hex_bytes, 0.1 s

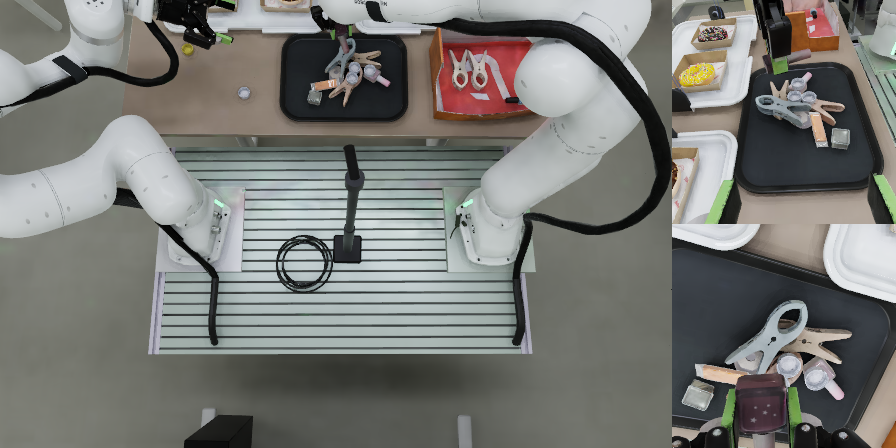R 3 954 694, 0 100 -2, 97 0 23, 34. L -239 893 668, 90 44 -2, -2 0 -100, 88. Camera 1108, -1 98 22, 100 1 0

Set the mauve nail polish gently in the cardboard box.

7B78AB7E88087F28EAFFF800800800800800800000
